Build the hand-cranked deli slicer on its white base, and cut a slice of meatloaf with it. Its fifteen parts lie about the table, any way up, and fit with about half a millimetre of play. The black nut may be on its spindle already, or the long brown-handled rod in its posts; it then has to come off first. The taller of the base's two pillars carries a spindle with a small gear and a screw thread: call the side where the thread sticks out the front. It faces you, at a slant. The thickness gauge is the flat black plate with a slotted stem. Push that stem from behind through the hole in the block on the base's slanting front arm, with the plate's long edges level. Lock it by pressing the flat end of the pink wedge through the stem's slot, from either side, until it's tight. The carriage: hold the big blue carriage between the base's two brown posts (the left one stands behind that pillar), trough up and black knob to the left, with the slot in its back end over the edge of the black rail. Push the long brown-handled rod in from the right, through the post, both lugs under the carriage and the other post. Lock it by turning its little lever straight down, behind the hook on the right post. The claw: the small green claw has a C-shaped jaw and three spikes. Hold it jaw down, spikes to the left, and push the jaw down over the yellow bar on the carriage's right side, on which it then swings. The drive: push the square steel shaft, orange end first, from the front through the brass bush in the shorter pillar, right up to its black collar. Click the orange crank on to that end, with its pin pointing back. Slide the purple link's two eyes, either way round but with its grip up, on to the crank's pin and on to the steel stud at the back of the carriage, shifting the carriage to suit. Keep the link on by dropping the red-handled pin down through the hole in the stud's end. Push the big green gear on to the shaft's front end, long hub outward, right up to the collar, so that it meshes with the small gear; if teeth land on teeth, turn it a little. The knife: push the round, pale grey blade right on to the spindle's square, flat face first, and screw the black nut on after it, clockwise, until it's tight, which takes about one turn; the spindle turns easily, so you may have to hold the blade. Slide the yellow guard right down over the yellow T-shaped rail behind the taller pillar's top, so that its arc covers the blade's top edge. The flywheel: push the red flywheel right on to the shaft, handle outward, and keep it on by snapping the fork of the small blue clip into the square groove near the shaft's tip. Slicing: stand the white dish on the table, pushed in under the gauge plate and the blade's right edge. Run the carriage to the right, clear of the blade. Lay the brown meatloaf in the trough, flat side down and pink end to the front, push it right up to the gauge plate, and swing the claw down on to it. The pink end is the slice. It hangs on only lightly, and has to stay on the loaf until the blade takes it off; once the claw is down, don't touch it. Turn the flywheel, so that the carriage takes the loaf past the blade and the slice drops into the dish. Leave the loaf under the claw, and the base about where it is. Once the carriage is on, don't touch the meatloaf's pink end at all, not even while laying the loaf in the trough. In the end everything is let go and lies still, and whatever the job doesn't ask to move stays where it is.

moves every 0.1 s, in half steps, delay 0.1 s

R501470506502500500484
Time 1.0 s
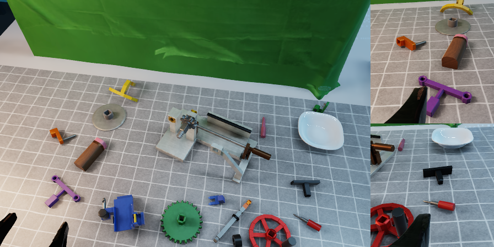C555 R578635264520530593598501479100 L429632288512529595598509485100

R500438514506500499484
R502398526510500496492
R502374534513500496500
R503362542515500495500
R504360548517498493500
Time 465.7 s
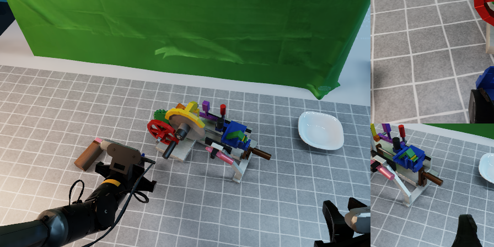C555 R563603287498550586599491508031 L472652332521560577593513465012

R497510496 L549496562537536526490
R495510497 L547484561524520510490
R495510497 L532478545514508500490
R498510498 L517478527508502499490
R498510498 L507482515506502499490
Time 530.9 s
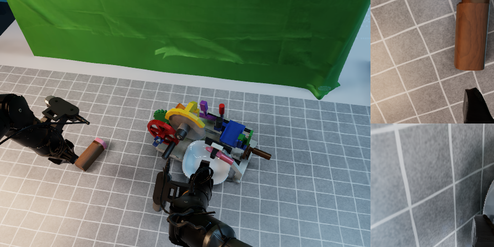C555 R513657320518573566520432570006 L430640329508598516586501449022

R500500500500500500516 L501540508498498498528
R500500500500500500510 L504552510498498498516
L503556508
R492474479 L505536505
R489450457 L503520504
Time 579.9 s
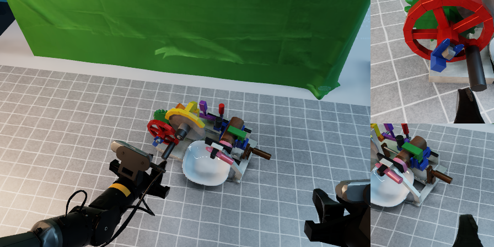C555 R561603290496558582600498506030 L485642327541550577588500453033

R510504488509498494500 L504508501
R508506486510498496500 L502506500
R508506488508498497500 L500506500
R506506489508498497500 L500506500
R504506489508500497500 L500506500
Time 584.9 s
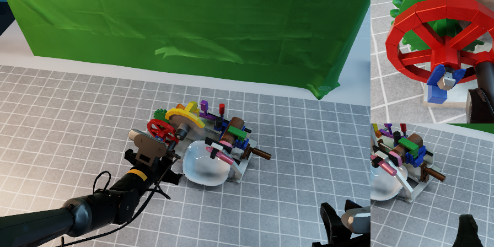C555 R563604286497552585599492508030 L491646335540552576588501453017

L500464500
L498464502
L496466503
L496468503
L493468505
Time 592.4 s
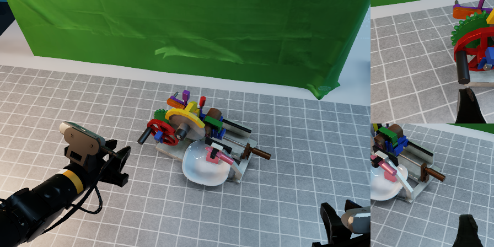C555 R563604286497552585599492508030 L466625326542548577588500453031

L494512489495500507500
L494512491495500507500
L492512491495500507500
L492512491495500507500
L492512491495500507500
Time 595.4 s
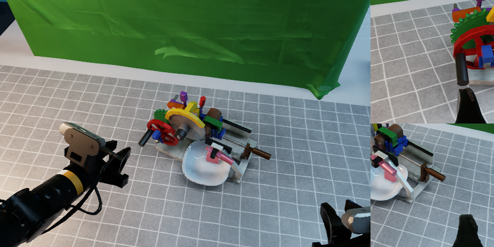C555 R563604286497552585599492508030 L466625326542549577588500452031

L495510493497500507500
L494510491497500505500
L494510491497500507500
L494510491497500505500
L494510491497500505500
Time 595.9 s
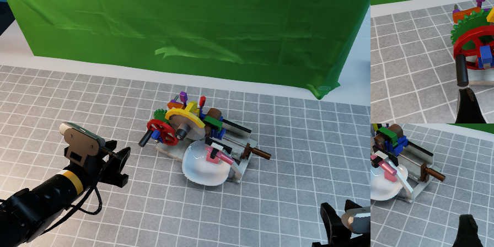C555 R563604286497552585599492508030 L466625326541549577588500453031

L494510491495500505500
L496510490497500507500
L494510491497500507500
L494510491497500507500
L494510491497500507500
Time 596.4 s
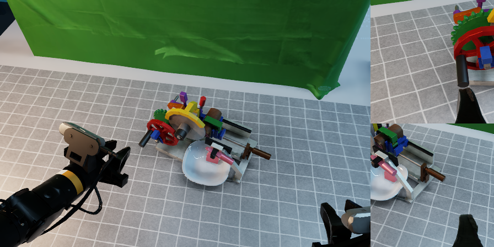C555 R563604286497552585599492508030 L466625326541549577588500453031

L494510491495500505500
L494512491495500505500
L494512491495500505500
L494512491497502507500
L496510490497502507500
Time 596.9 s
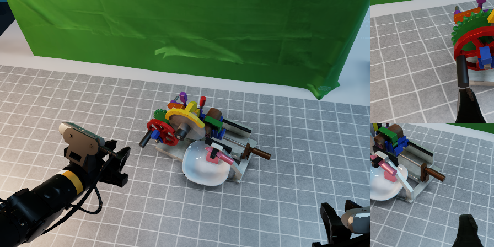C555 R563604286497552585599492508030 L466625326541549577588499453031

L496510490497502507500
L494510491497500507500
L494510491497500507500
L494510491497500507500
L494510491495500505500
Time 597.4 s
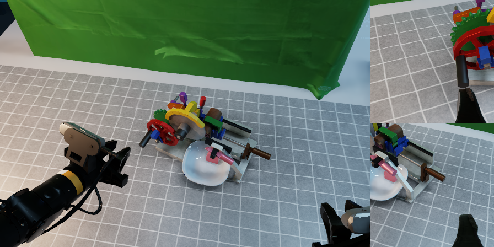C555 R563604286497552585599492508030 L466625326541549577588500453031

L494510491495500505500
L494510491495500505500
L495510493497500507500
L495510493497500507500
L495510493497500507500
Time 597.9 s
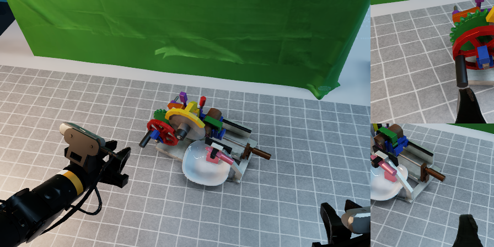C555 R563604286497552585599492508030 L466625326542549577588499453031

L495510493497500507500
L494510491497500507500
L494510491497500507500
L494510491495500507500
L494512491495500505500
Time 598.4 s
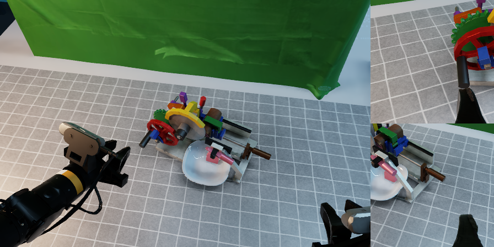C555 R563604286497552585599492508030 L465625326541549577588500453031

L494512491495500505500
L494510491497500505500
L494510491497500507500
L496510490497502507500
L496510490497502507500
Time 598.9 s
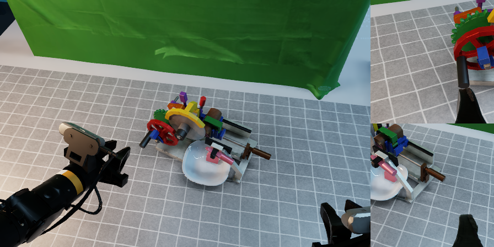C555 R563604286497552585599492508030 L465625326541549577588500453031

L494510491497500507500
L494510491497500507500
L496510490497500507500
L494510491497500505500
L496512490495500505500
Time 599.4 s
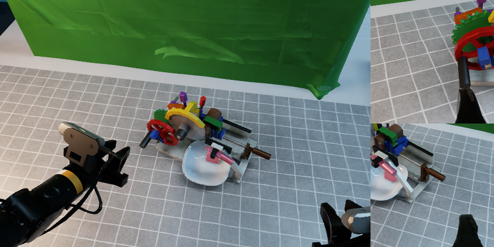C555 R563604286497552585599492508030 L465625326541549577588500453031

L496512490495502505500
L496512490495502505500
L496510490495502507500
L496510490497500507500
L495510493497500507500
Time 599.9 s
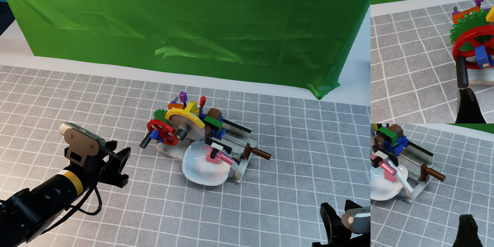C555 R563604286497552585599492508030 L466625326542549577588499452031

L493510493497500507500
L495510493497500507500
L495510493497500507500
L495510493497500507500
L495510493497500505500
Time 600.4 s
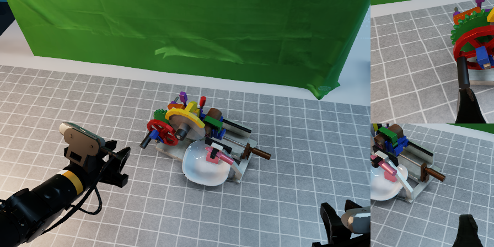C555 R563604286497552585599492508030 L466625326541549577588500453031

L494510491495500505500
L496510490495500505500
L496510490497500507500
L495510493497500507500
L495510493497500507500
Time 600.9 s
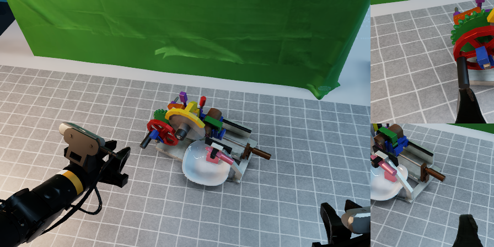C555 R563604286497552585599492508030 L465625326541549577588500453032

L494510491497500507500
L494510491497502507500
L496510490495502507500
L496512490495500505500
L496512490495500505500
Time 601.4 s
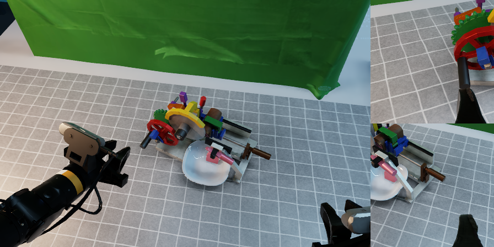C555 R563604286497552585599492508030 L466625326541549577588500453032

L495510493497500507500
L495510493497500505500
L495510493497500505500
L494510491497500505500
L494510491497500507500
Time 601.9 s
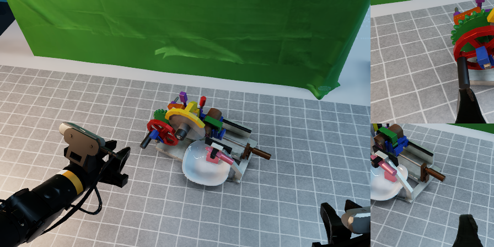C555 R563604286497552585599492508030 L466625326541549577588500453032

L496510490497500507500
L496510490497500507500
L494510491495500505500
L496512490495502505500
L496512490495502505500
L496510490497502507500
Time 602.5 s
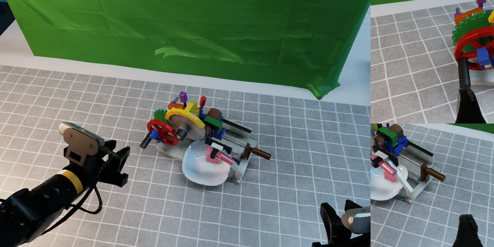C555 R563604286497552585599492508030 L466625326541549577588499453032

L494510491497500507500
L495510493497500505500
L495510493497500505500
L495510493497500505500
L495510493497500505500
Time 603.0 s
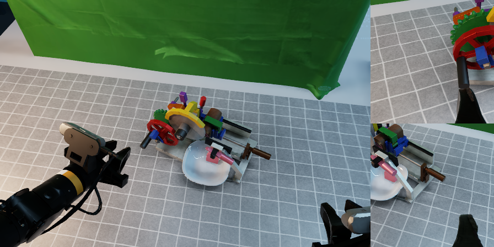C555 R563604286497552585599492508030 L466625326542549577588499453032

L495510493497500507500
L495510493497500507500
L495510493497500507500
L495510493497500505500
L495510493497500505500
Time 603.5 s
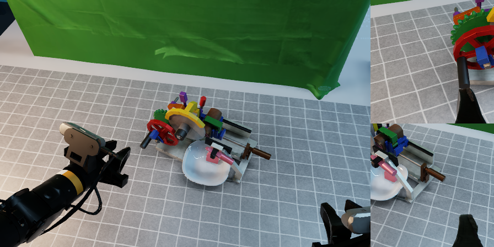C555 R563604286497552585599492508030 L466625326541549577588500453032

L495510493497500505500
L497510492497500505500
L497510492497500505500
L497510492497500505500
L495510493497500505500
L495510493497500505500
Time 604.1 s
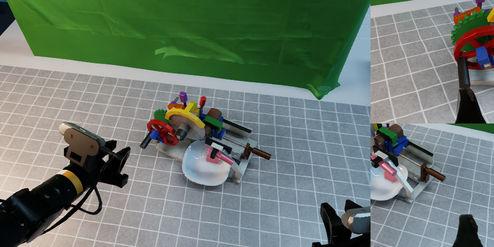C555 R563604286497552585599492508030 L466625326541549577588500453032

L495510493495500505500
L496510490497500505500
L497510492497500505500
L495510493497500505500
L495510493497500505500
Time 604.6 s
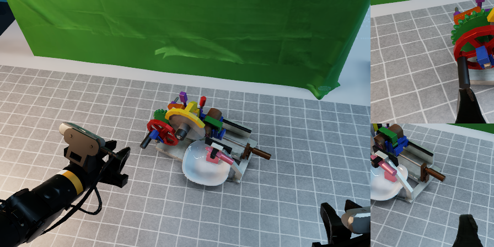C555 R563604286497552585599492508030 L465625326541549577588500453032

L495510493497500505500
L497510492497500505500
L497510492497500505500
L497510492497500505500
L495510493497500505500
L495510493497500505500
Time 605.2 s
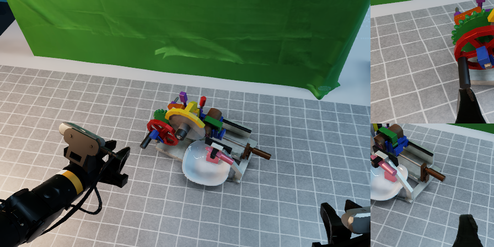C555 R563604286497552585599492508030 L465625326541549577588500453032

L497510492497500505500
L497510492497500505500
L497510492497500505500
L497510492497500505500
L496510490495500505500
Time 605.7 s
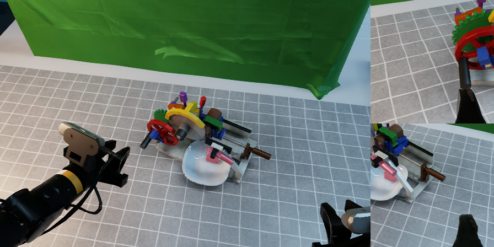C555 R563604286497552585599492508030 L465625326541549577588500453032

L496510490495500505500
L496510490495502505500
L499510492
L497508492
L497508494
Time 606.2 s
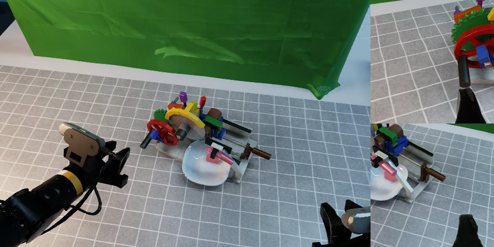C555 R563604286497552585599492508030 L466625326541549576588500452032

L495508495
L495506495
L495506495
L495506495
L495506497
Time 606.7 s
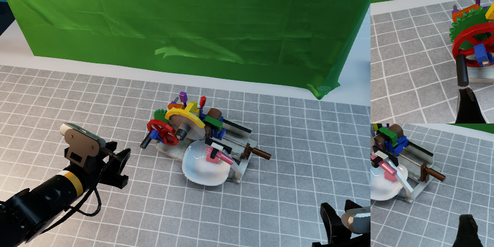C555 R563604286497552585599492508030 L466626326542550576588500452032

L495506495
L495506495
L495506497
L495506497
L495506495
L495506495
L495506497
L495506497
L495506495
L495506495
L495506495
L495506497
L495506495
L495506497
L495504497
L495504497
L495504497
L495504497
L495506497
L495506497
L495506497
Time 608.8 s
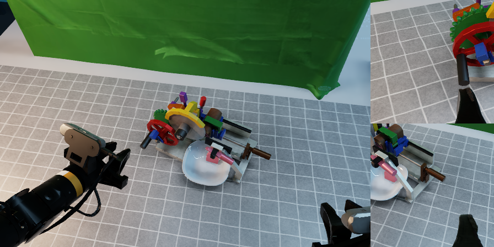C555 R563604286497552585599492508030 L466626325541550576588500452032

L495504497
L495504497
L497504496
L498504498
L498504498
L498504498
L498504498
L498504498
L498504498
L498504498
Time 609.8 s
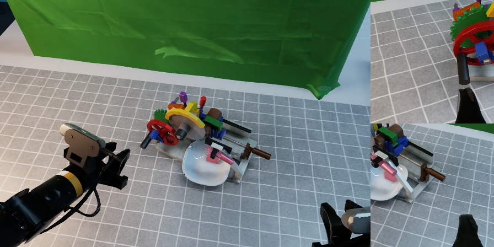C555 R563604286497552585599492508030 L465626325541550576588501452032

L498504498
hold
hold
hold
hold
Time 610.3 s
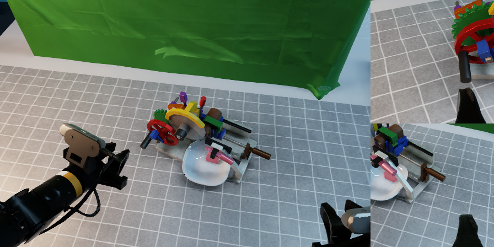C555 R563604286497552585599492508030 L465626325540551576588501452032

hold
hold
hold
hold
hold
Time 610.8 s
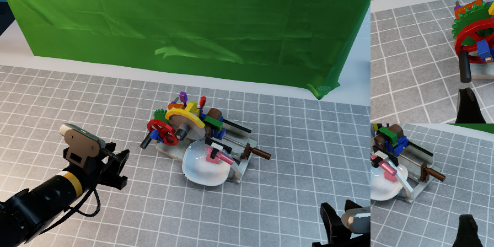C555 R563604286497552585599492508030 L465626325540551576588501452032

hold
hold
hold
hold
hold
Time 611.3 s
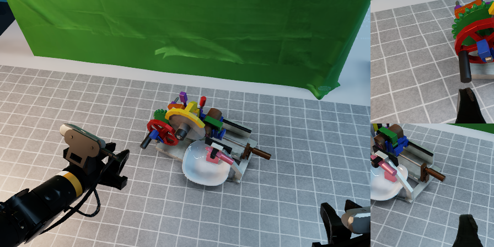C555 R563604286497552585599492508030 L465626325540551576588501452032

hold
hold
hold
hold
hold
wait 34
done
